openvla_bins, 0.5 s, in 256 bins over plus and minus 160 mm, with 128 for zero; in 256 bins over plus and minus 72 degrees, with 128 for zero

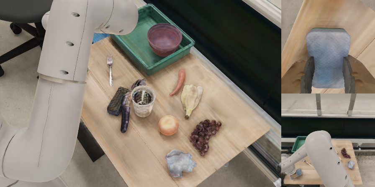R -294 -112 1302, -1 57 82, 40 -75 53, 64. Camera 1046, 1 -57 -82

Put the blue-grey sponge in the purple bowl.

169 85 91 128 129 130 40
